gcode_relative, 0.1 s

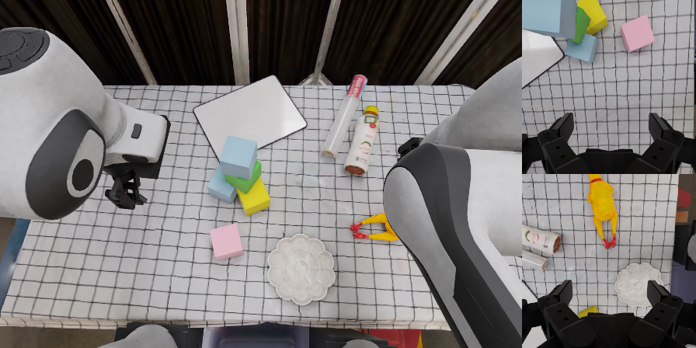R 334 -239 315, 1 1 -100, -100 -1 -1, 85. L 344 226 299, 2 -3 -100, -100 4 -2, 85. Camera 147 3 839, 37 2 -93, 7 -100 1

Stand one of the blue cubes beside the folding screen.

T2 G91 G1 X8.1 Y-11.6 Z-4.3 A-1.1 B0.0 C-0.6 S84.9
